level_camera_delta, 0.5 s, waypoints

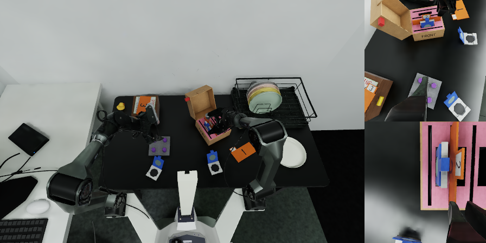R 176 967 520, -14 96 24, 88 1 47, 12. L -114 778 422, 55 79 25, 33 7 -94, 79. Camera 1078, -1 86 51, 100 1 0

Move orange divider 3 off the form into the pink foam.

R502500499500501500499 L371498653478435513501
